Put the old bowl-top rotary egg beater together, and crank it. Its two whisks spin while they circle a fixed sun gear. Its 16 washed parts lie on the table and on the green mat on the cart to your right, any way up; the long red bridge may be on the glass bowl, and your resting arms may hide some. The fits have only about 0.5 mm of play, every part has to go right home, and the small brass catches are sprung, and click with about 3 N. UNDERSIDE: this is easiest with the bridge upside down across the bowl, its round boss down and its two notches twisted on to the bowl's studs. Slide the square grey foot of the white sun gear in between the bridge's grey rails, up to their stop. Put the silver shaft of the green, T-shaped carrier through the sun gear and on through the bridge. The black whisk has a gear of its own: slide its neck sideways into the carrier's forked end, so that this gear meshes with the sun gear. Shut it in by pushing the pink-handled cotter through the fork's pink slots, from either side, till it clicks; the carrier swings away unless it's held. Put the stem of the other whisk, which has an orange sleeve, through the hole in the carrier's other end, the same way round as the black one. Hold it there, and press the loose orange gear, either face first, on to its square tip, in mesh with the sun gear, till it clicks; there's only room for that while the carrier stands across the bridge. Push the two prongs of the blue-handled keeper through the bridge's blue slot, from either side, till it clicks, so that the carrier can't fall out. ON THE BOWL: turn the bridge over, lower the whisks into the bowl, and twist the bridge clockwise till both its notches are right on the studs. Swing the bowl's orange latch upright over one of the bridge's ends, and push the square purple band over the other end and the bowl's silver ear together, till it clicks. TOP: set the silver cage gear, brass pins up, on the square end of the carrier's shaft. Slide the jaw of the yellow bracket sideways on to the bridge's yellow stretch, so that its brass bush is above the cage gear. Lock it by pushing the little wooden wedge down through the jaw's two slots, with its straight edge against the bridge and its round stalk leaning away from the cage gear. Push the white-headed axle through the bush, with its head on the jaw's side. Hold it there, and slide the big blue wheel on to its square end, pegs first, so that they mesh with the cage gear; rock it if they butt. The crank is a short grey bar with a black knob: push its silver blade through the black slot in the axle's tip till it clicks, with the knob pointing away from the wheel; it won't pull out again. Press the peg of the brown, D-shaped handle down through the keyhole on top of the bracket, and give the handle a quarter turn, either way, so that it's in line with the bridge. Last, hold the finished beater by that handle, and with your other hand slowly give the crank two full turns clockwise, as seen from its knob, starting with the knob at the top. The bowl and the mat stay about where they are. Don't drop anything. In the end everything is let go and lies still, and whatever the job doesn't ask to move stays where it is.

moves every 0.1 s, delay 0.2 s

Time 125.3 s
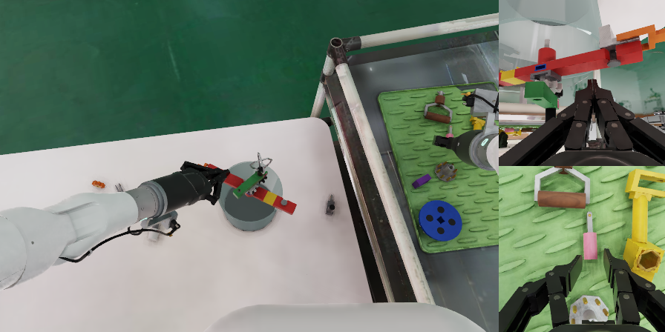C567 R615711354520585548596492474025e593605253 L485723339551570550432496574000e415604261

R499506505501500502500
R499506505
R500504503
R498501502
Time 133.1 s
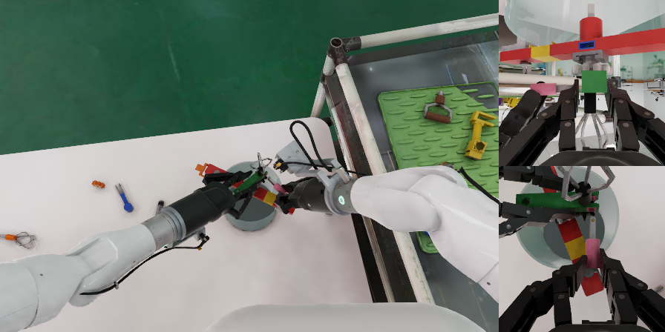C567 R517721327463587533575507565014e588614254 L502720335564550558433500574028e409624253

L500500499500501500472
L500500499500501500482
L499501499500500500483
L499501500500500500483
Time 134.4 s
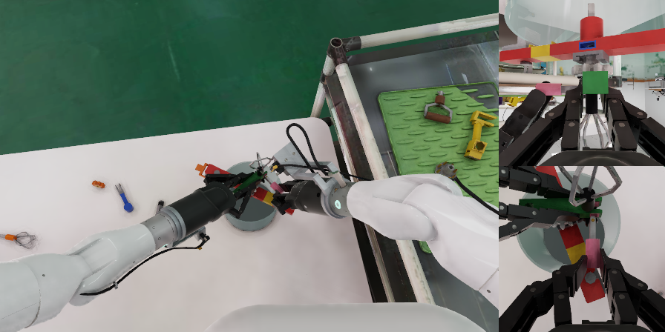C567 R515721328463585537575504566014e588615254 L502720335565550558433501574018e409624253

R498500503
R497499503
R498499503
R498499502
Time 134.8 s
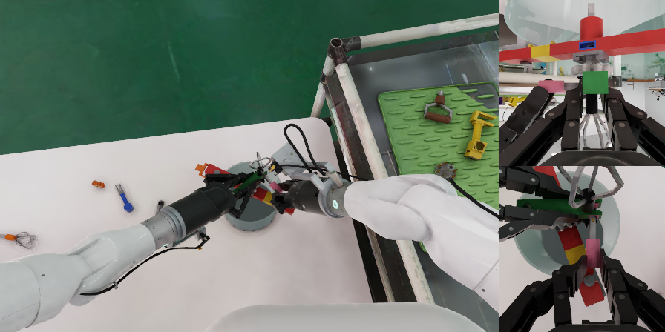C567 R515722329464586537575503566014e587616254 L502720335565550558433501574018e410624253

hold
R500500500
hold
hold
hold
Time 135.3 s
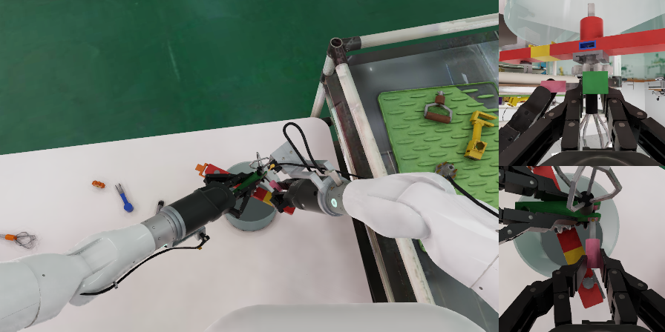C567 R514721330464586537575503566014e587616255 L502720335565550558433501574018e410624253

R498500502
R497500504
R495500505
R495499505
R495499505
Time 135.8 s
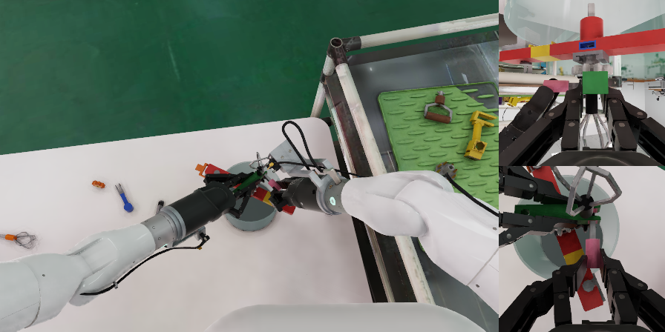C567 R513722331464586537575503566014e585616255 L502720335565550558433501574018e410624253

R495499505
R495499505
R495499505
R500500500
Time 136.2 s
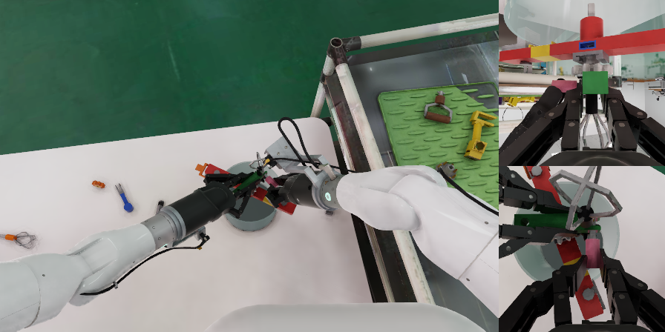C567 R512722332464586537575503566014e584616256 L502720335565550558433501574018e410624253

R500500500
hold
hold
hold
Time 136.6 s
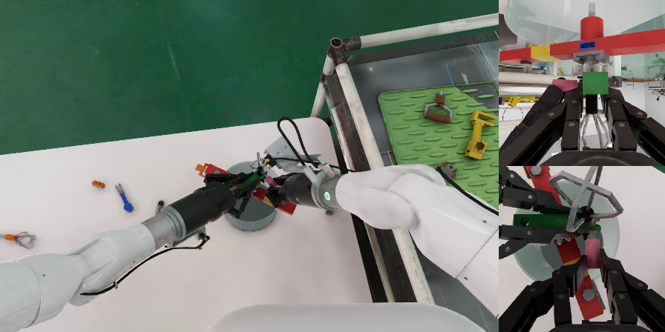C567 R512722332464586537575503566014e583616256 L502720335565550558433501574018e410624253

R501499499
R503499497
R502499497
hold
hold
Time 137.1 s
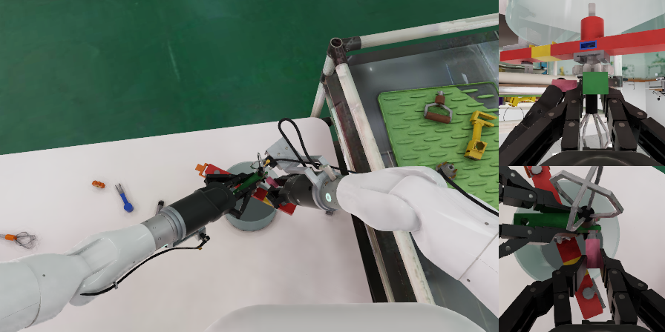C567 R512722332464586537575503566014e584616256 L502720335565550558433501574018e410624253

hold
R500499501497499499490
R499497501494498498490
R497497503495500499490
R495498504
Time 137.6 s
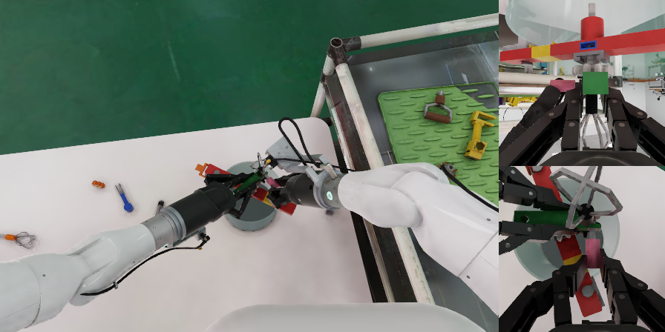C567 R513722332464587534574504567014e583616257 L502720335565550558433501574018e410624253

R495499505
R495499505
R495499505
R500500500
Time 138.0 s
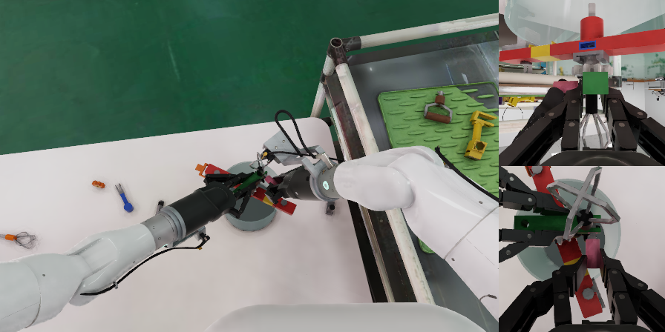C567 R512721333465588531574506567014e578614259 L502720335565550558433501574018e410624253

R500500500
hold
hold
hold
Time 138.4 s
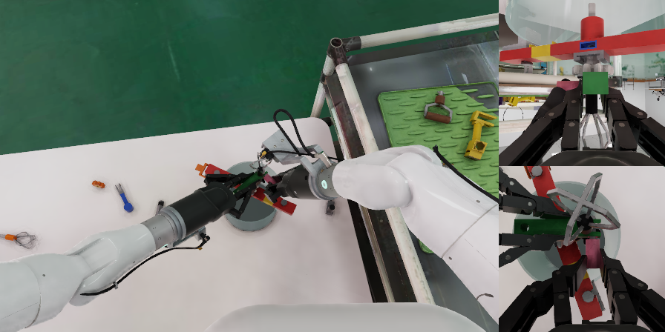C567 R511721333465588532574506567014e578615259 L502720335565550558433501574018e410624253

hold
R501500499
R503500497
R502500497
R501500498
hold
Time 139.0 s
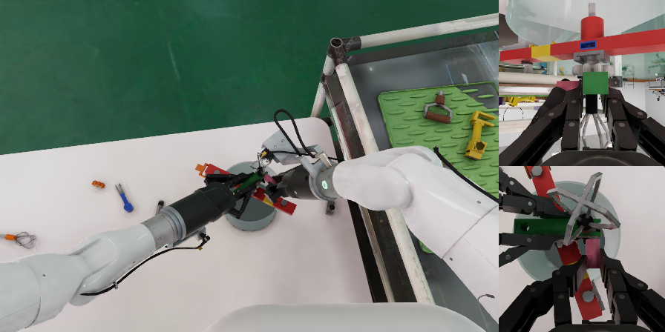C567 R511721333465588532574505567014e578615259 L502720335565550558433501574018e410624253

hold
R500500500
R500499501
R499499503
R498499504
R497499505
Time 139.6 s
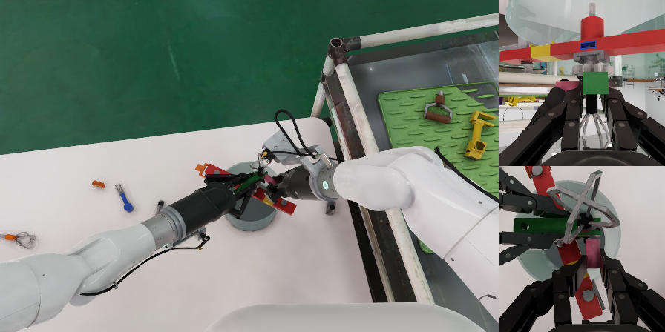C567 R511721333465588532574506567014e578615259 L502720335565550558433501574018e410624253

R497500505
R500500500
R500500500
hold
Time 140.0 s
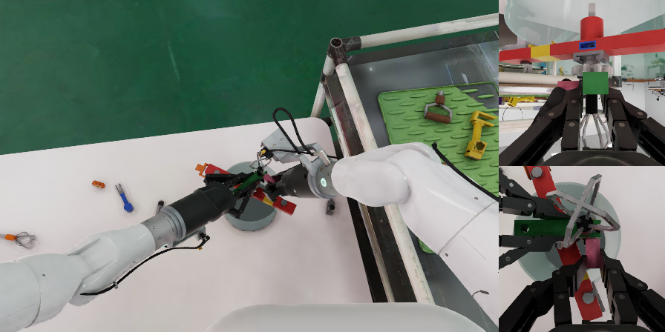C567 R511721333465588531574506567014e577615260 L502720335565550558433501574018e410624253

hold
hold
R501500500
R501500499
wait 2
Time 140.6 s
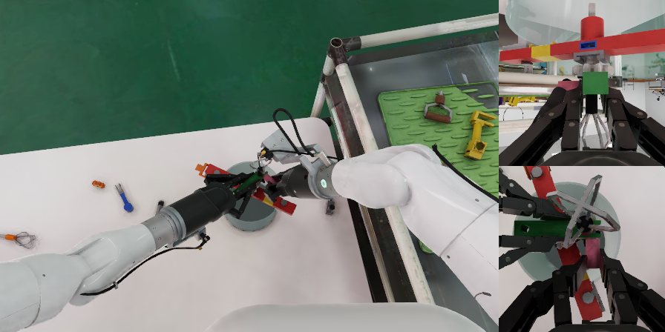C567 R511721333465588532574506567014e577615259 L502720335565550558433501574018e410624253

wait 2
R500501500
R499501501
R498501503
R497501504
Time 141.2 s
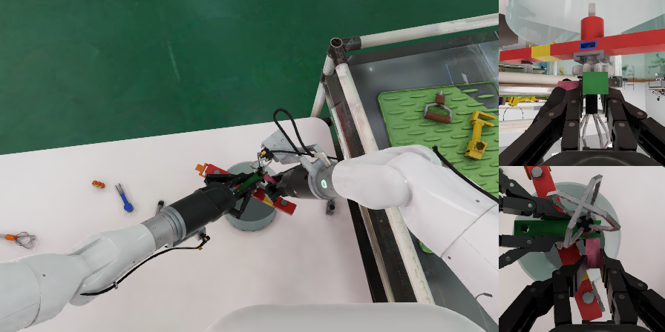C567 R511721333465588532574506567014e577615259 L502720335565550558433501574018e410624253

R498501503
R500500500
hold
hold
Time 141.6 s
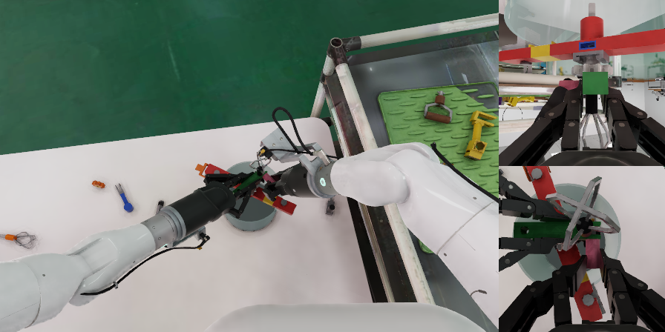C567 R511722334465588531574506567014e576615260 L502720335565550558433501574018e410624253

hold
hold
R500500501500500500514
R500500501500500500513
R500500500500500500511
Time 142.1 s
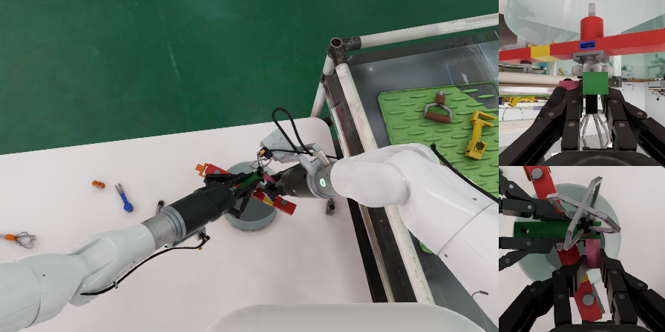C567 R511722334465588531574506567014e577615260 L502720335565550558433501574018e410624253

hold
hold
hold
hold
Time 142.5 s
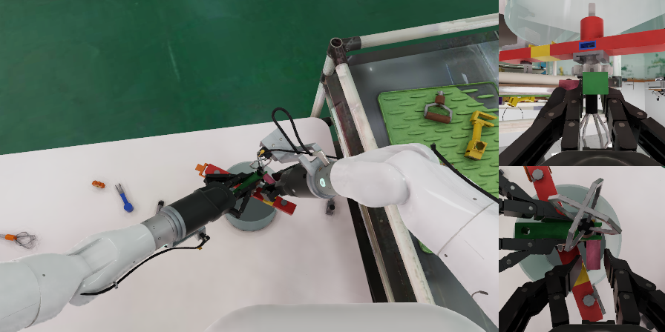C567 R510721334465588532574506567025e577614260 L502720335565550558433501574018e410624253

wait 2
R503494498 L501500500500500500514
R505488496 L501500500500500500511
R505490498 L501500500500500500510
R507492498 L498496497
R506492496 L496494495
R506491497 L494493497
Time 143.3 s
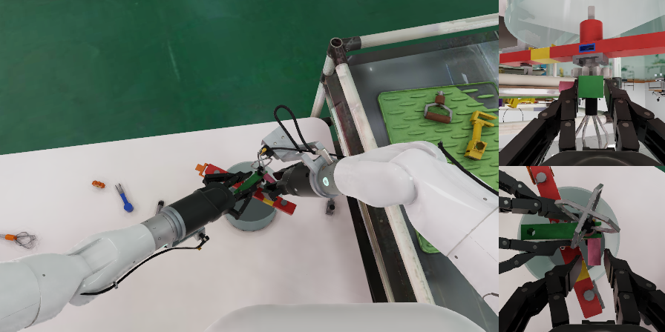C567 R511718333464588531574506567025e579612259 L501721334564550557433500575028e409624253

R505495498 L496493500
R504498498 L497492501
R503500499 L497491500
R502500500 L496490500
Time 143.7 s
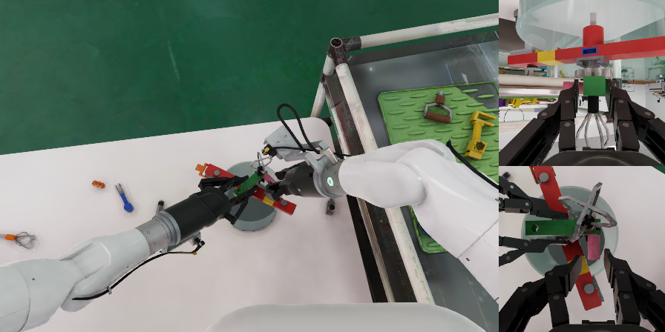C567 R512715332464588532574506567025e581611259 L499721332564551557433501575028e406623252

L496490500
L498491502
L500493504
L502494504
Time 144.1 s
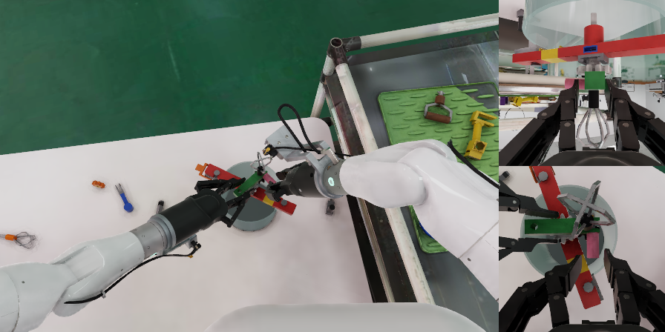C567 R513715332464588532574506567025e581611259 L497719330564551557433501574028e404622251

L502494504
L502494504
L502494503
L502495503
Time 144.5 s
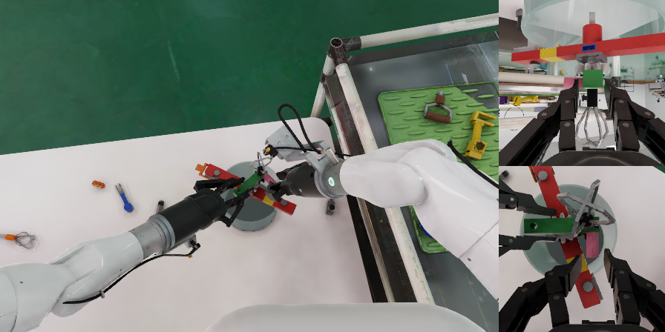C567 R513715332464588532574506567025e581611259 L497719331564551557433501574028e404622251

L501497502
L500499502
hold
hold
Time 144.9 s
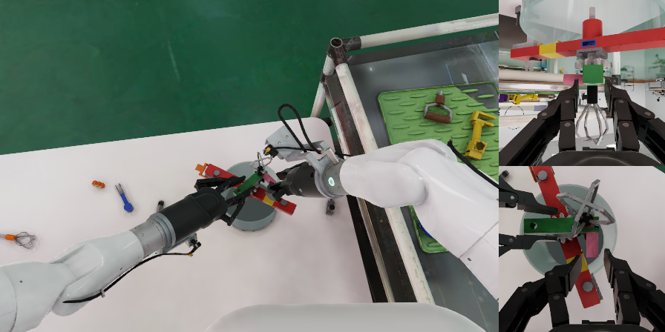C567 R513715332464588532574506567025e581611259 L498718331564551557433501574028e404622251

hold
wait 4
L492488493
L485477487
L479481490493496496500
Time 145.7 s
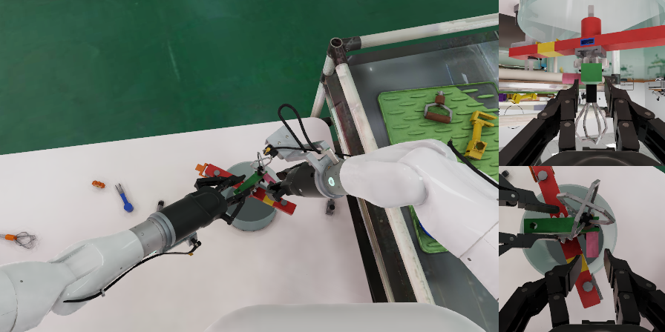C567 R513715332464588532574506567025e581611259 L498717331565550557433500575028e403621251

L481490494486493492500
L478498493485493493500
L473501492486493495500
L466502492486492496500
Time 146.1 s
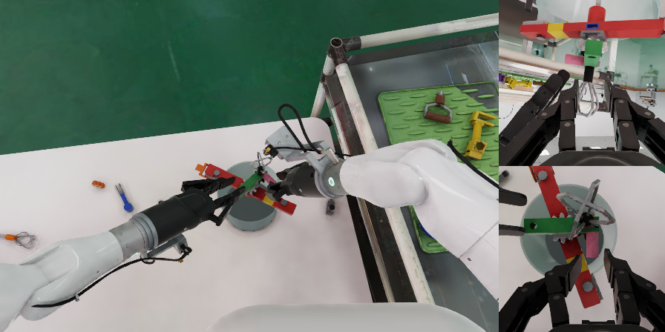C567 R513715332464588532574506567025e581611259 L491710327565552555429516569028e396613248

L464502492487492496500
L476502495492495499500
L475504496493495500500
L470505494491492498500
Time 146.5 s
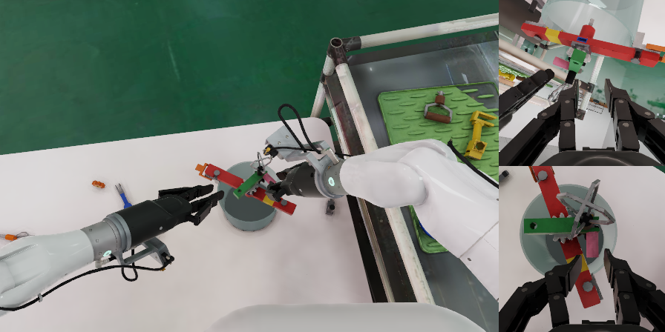C567 R513715332464588532574506567025e581611259 L479711324563558552424534555028e394605248

L469506493492493499500e490492492
L468506494492492499500
L465506495493491499500
L463508494492490499500
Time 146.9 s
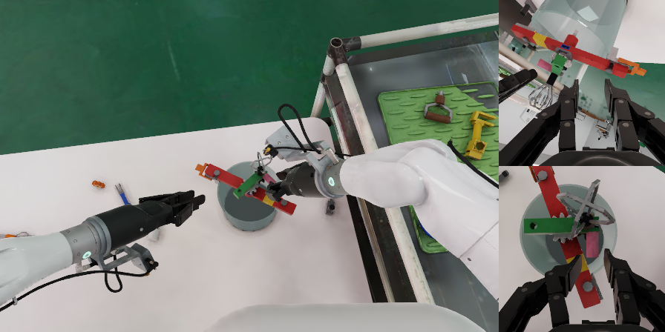C567 R513715332464588532574506567025e581611259 L469713321560562551420542543028e391600246

L465508493492490499500
L465507494494491499500
L463508493494490499500
L476505496496494500500
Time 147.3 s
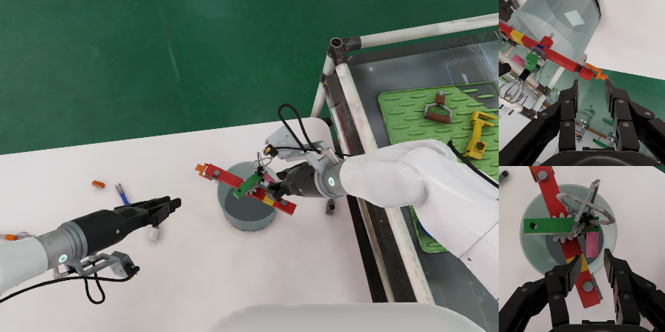C567 R513715332464588532574506567025e581611259 L455715319554566552416548527028e388597243

L476505497496493500500
L470507495495491499500e487501485
L461510493494489500500e485501482
L474508495497493501500
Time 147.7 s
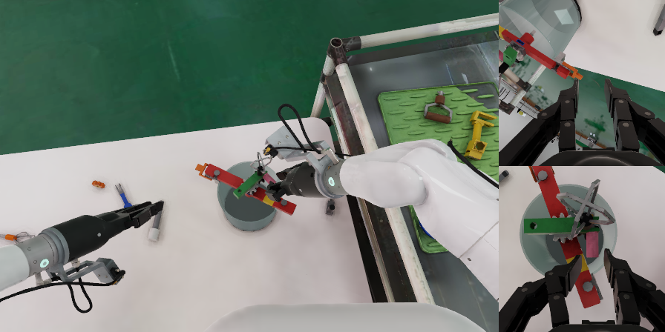C567 R513715332464588532574506567025e581611259 L445717317549569553415550514028e386596240

L475508495497493500500
L471507495496490499500
L461512492495488501500
L474508494496492501500
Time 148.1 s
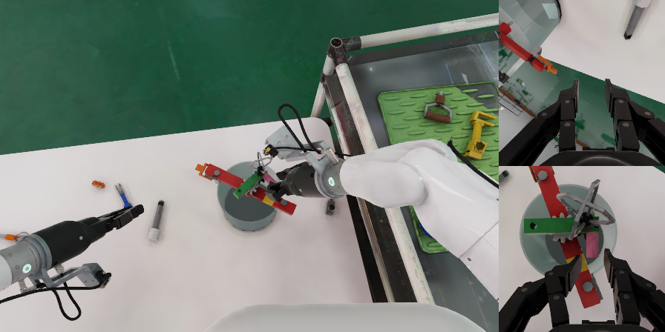C567 R513715332464588532574506567025e581611259 L433720316544572555414551501028e382596235

L476507496497493500500
L470508496497490500500e491504486
L462511494496488500500e489504483
L474510492497492501500
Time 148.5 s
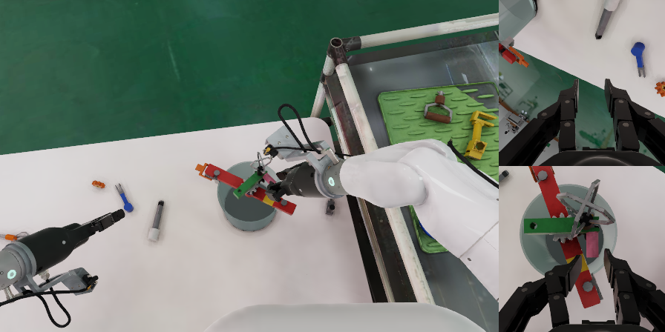C567 R513715332464588532574506567025e581611259 L422723314536574556415551488028e379596232

L475510493497493501500
L471511493496489500500
L461514491496487501500
L476509493498492501500
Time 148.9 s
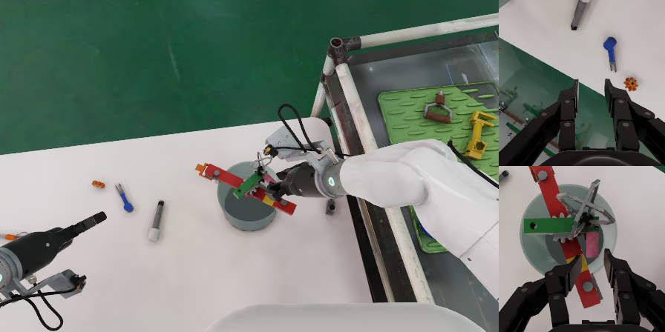C567 R513715332464588532574506567025e581611259 L411726312529577557417550475028e376597227

L477509493498492501500
L471511493497489500500
L464514490496487501500
L463514491497486501500
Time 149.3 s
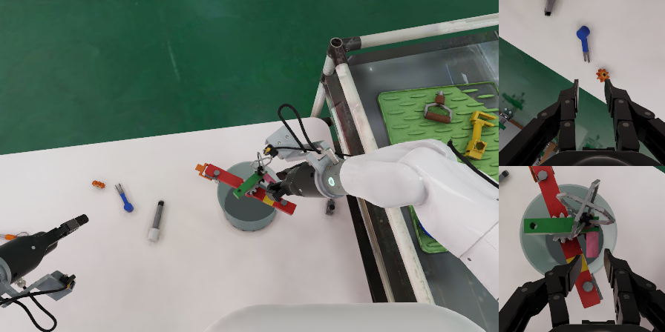C567 R513715332464588532574506567025e581611259 L400729311520578559421548463028e374599223

L464514492498485501500
L465515490497486501500
L465514490497485501500
L465514491498485501500e496526474
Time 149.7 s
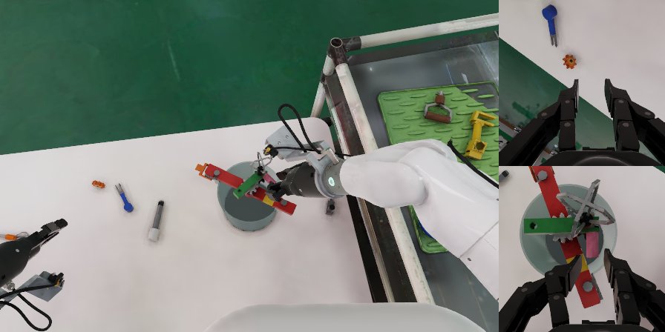C567 R513715332464588532574506567025e581611259 L386733309509580559428546448028e372604216

L466514490498486501500e497526476
L460516488498484501500e499520484
L453518487498484501500
L464516490498490502500
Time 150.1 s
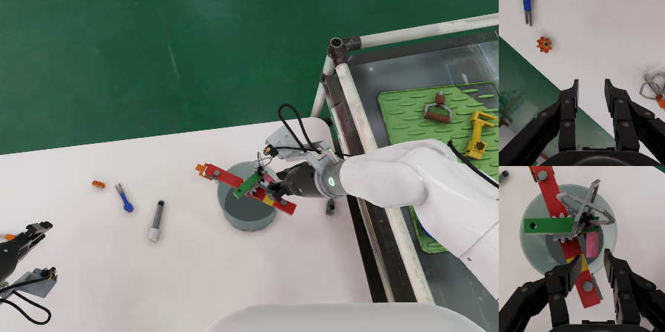C567 R513715332464588532574506567025e581611259 L373738308498582558444547432028e371612210

L472514495498487499500
L470516496499484498500
L477513494499489499500
L481514493499489499500e504509504
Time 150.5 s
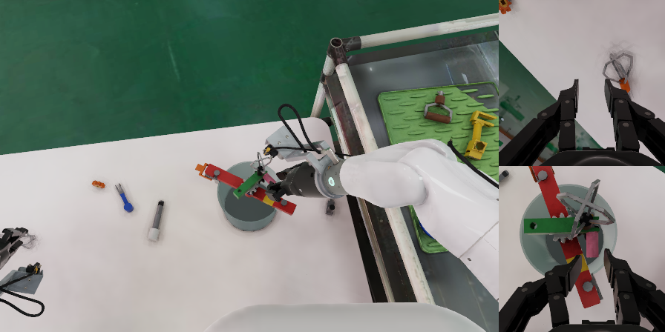C567 R513715332464588532574506567025e581611259 L360742306489582556456546423028e372616209

L481513496500486498500e505512505
L484512495499491500500
L487511496499490499500
L488511498500487498500
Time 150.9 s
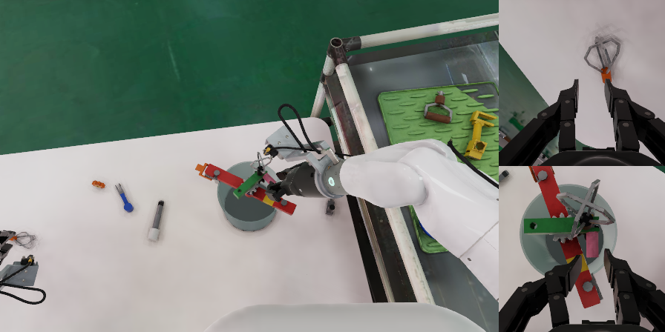C567 R513715332464588532574506567025e581611259 L352747305481583553471547417028e374621211

L491511497500488499500
L495508496499494500500
L497507497499498501500
L496508498499497500500
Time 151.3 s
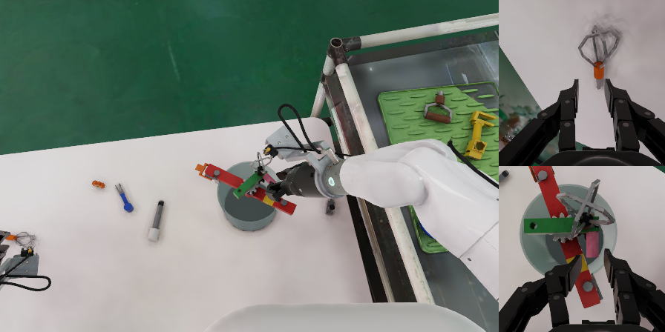C567 R513715332464588532574506567025e581611259 L348750305475583551486549414028e377626212

L498509500500497500500
L497509500500497500500
L498508500500497500500
L498507498
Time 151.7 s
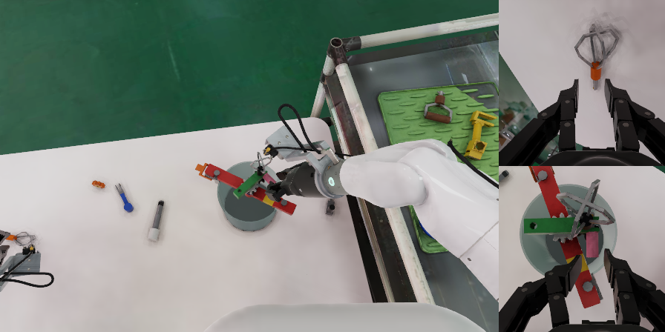C567 R513715332464588532574506567025e581611259 L346752306473582550489549413028e378628214

L500505497
L499503496
L500503496
L500503497
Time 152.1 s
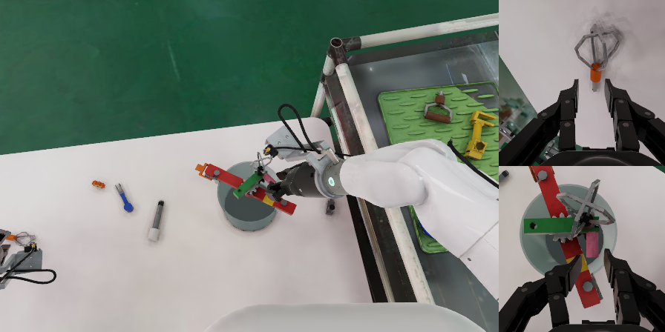C567 R513715332464588532574506567025e581611259 L346753306472582549491549413028e379630215

L500503497
L500502498
L500501498
hold
hold
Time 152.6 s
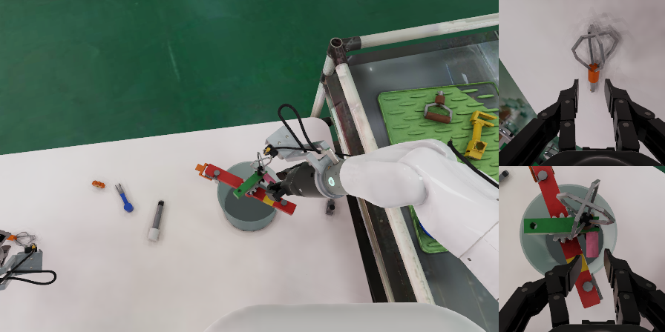C567 R513715332464588532574506567025e581611259 L346754306472582549491549413028e380630215

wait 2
L499503501
L499507501501499500500
L499509503
L499509505
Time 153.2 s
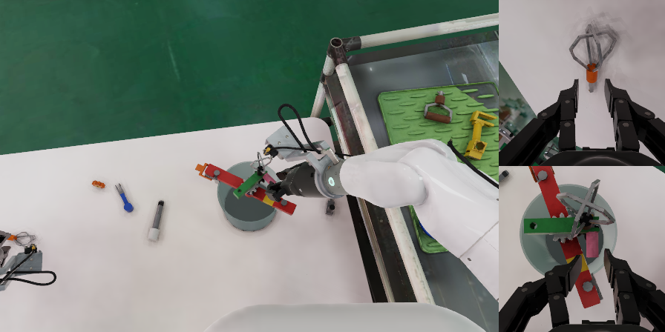C567 R513715332464588532574506567025e581611259 L345755306471582549491549413028e380631215

L498508506
L500502508
L501502507
L499503507
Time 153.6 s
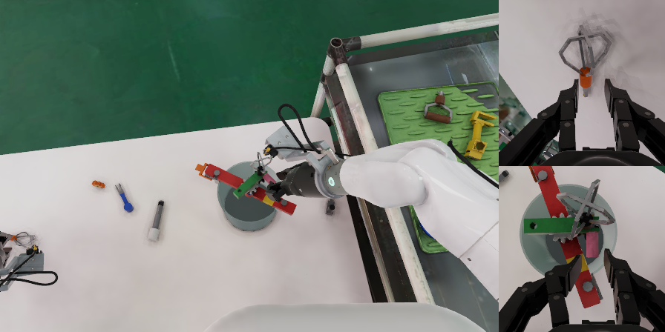C567 R513715332464588532574506567025e581611259 L344759306471582549492549413028e382634217

L499504507
L500503509
L501501507
L502500504
